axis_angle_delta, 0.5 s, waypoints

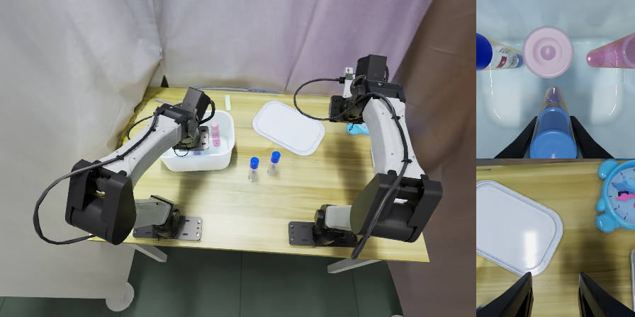R 312 -260 196, 48 -2 -88, -5 -100 0, 41. L 240 169 106, 32 2 -95, 8 -100 1, 25. Camera -187 26 833, 47 1 -88, 4 -100 2

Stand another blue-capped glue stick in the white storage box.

right position: 0.0 0.0 0.0; rotation: -0.16 0.81 0.57 0.1; gripper: 4.1
left position: -0.1 -0.1 4.7; rotation: 0.12 0.34 0.93 0.5; gripper: 4.1
